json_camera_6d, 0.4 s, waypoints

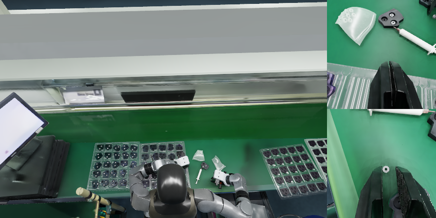R 297 429 1118, -61 27 74, 31 -78 54, 14. L 151 347 1128, 76 22 61, 21 80 -56, 0. Camera 1177, -1 -56 -83
{"right": {"position": [0.297, 0.429, 1.118], "rotation": [-0.727, -0.562, -0.394, 0.310, -0.781, 0.542], "gripper": 0.014}, "left": {"position": [0.151, 0.347, 1.128], "rotation": [0.610, -0.554, -0.566, 0.211, 0.803, -0.558], "gripper": 0.000}}

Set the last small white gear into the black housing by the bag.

{"right": {"position": [0.296, 0.430, 1.118], "rotation": [-0.727, -0.562, -0.393, 0.310, -0.781, 0.542], "gripper": 0.003}, "left": {"position": [0.151, 0.347, 1.127], "rotation": [0.611, -0.553, -0.566, 0.211, 0.803, -0.557], "gripper": 0.000}}
